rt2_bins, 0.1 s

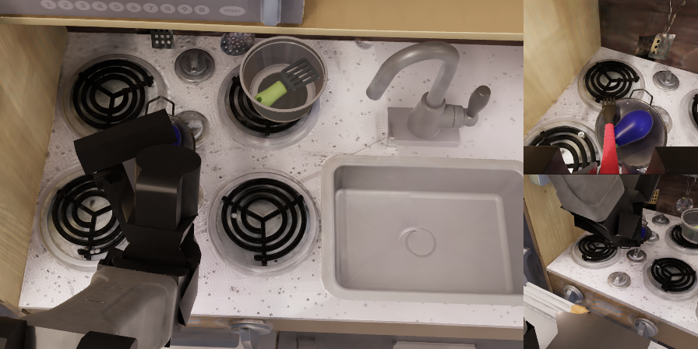R 376 23 48, 76 36 -54, 43 -90 1, 27. Camera 70 -128 798, 41 2 -91, 5 -100 0

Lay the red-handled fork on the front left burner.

0 128 128 128 128 128 128 149
